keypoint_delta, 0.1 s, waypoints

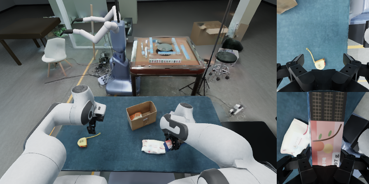R 180 899 386, -19 95 -26, 41 -16 -90, 57. L -283 747 443, -3 100 0, -4 0 -100, 85. Camera 1072, -2 71 70, 100 3 0

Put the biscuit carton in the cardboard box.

R453447566510492462478504532
